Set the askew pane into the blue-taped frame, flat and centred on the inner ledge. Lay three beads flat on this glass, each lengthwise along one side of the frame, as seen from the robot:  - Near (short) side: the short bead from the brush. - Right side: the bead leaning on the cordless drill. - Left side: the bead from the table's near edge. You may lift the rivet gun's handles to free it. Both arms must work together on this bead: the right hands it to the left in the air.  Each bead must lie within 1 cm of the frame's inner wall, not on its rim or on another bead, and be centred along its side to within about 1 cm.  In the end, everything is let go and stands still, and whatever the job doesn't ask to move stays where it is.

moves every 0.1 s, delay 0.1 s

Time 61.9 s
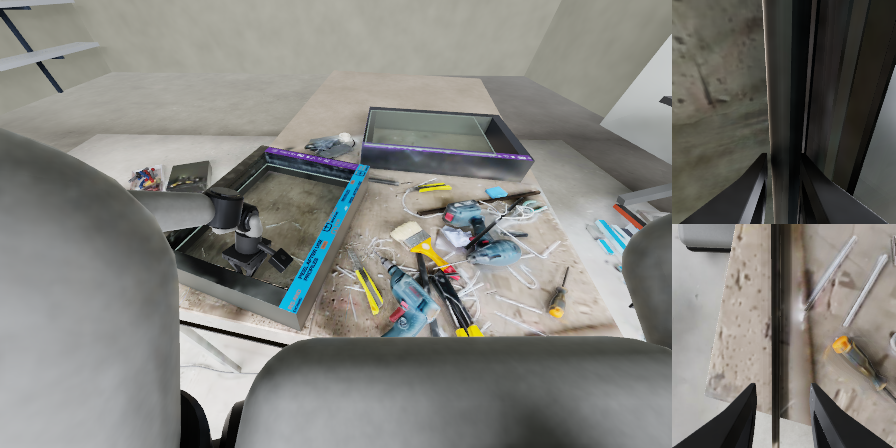C545 R632602293475597498496501600031e607495245 L441632330479594474467468411018e418530277

L499502500
hold
hold
hold
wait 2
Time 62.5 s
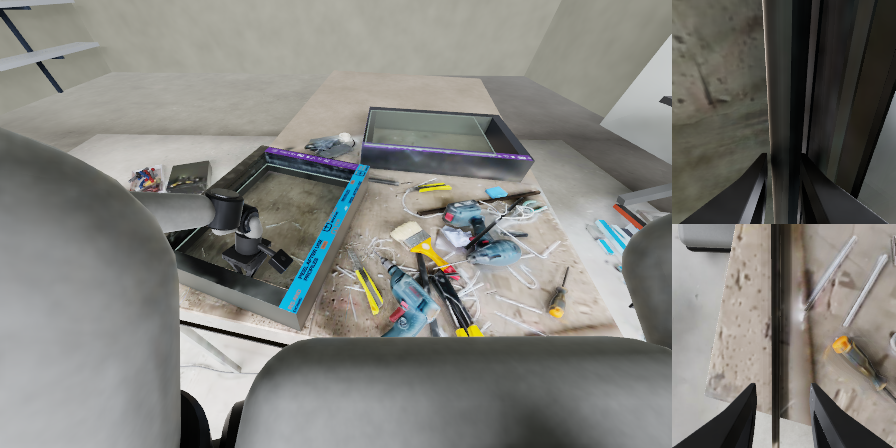C545 R632602293475597498496501600031e607495245 L441633330479595475467469411018e418530277

L500499501500500500514
L501498503500500500508
L502491505500500500507
L503482505
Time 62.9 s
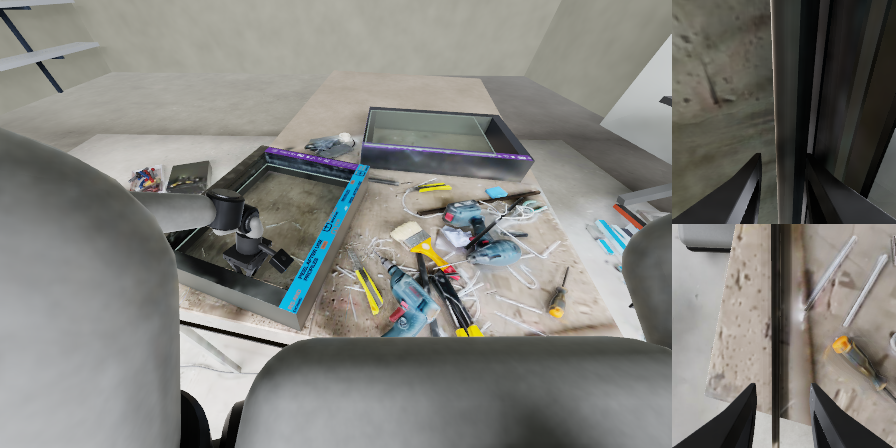C545 R632602293475597498496501600031e607495245 L441633331479595476467470411025e418530278

L494484509500500500494
L485488514502500499494
L478494516503499499490
L477497515504499499494
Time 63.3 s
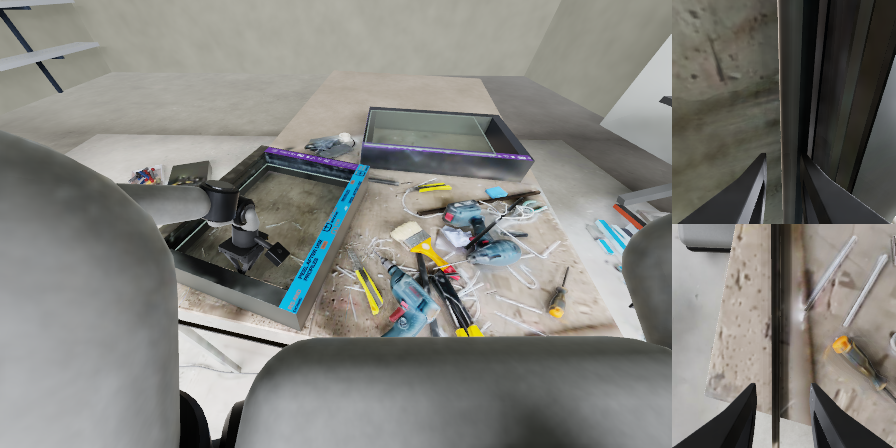C545 R632602293475597498496501600031e607495245 L437629335479595477467471410017e418529277

L479497517504500498491
L478499514503500498495
L477500515504500499490
L480501513503500499494
